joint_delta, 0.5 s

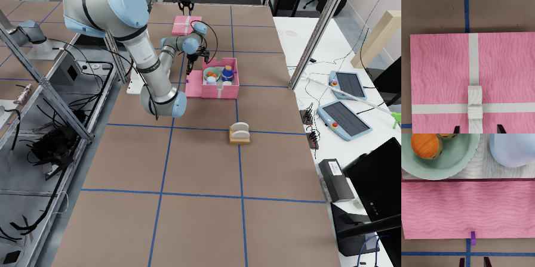R joints 21 -45 98 -105 118 72, 269 -12 107, -26 0 -96, 1 -100 0, 27. L joints -48 -48 -106 -152 -122 38, 196 754 115, -1 -1 -100, -100 1 1, 49. Camera 401 -1120 1004, -2 56 -83, 100 4 0

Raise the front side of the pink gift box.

R472478436598482525501 L500500500500500500499
